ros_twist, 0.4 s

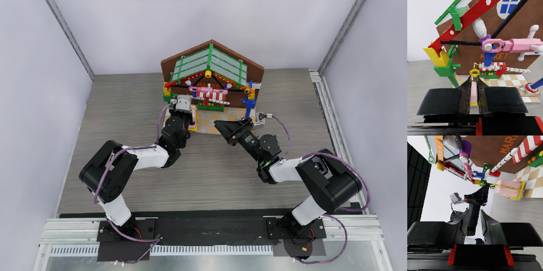R 318 -36 213, 76 63 15, 19 0 -98, 29. L 431 84 183, 99 -12 3, -12 -99 -1, 8. Camera -162 7 966, 50 1 -87, -1 -100 -2

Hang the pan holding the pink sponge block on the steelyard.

right_twist: {linear: {x: 0.000, y: 0.000, z: 0.000}, angular: {x: 0.00, y: 0.00, z: 0.00}}
right_gripper: {position: 0.029}
left_twist: {linear: {x: 0.012, y: -0.002, z: -0.003}, angular: {x: 0.02, y: -0.02, z: 0.03}}
left_gripper: {position: 0.000}
